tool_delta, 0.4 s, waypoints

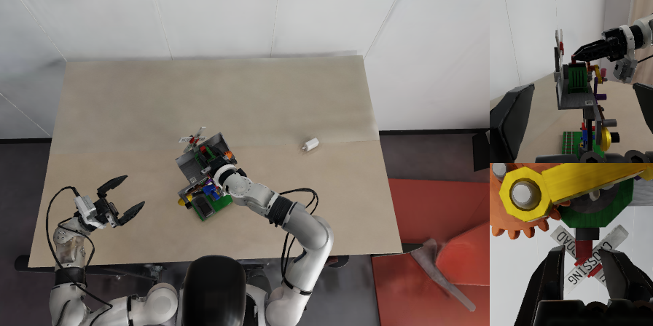R -99 790 360, -56 29 77, -81 -1 -59, 27. L -269 772 243, 80 -13 59, 60 1 -80, 78. Camera 1092, 1 92 38, 100 -1 0

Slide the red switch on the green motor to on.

R502500501500501499501 L500500500500500500501
